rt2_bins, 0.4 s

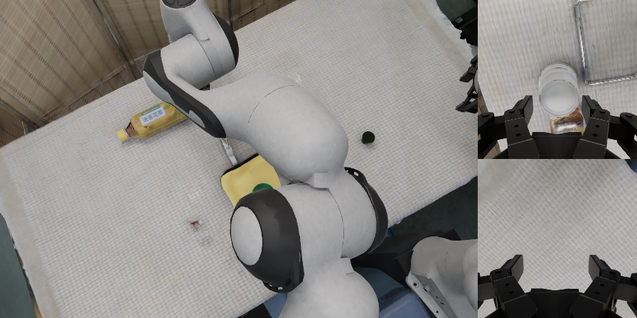R 343 -474 156, 0 0 -100, -75 67 0, 72. L 679 84 117, -1 0 -100, -99 13 1, 54. Camera 233 195 1018, 23 -12 -97, -44 -90 0

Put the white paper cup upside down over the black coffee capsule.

0 128 128 128 128 128 128 38 128 128 128 128 128 128 93
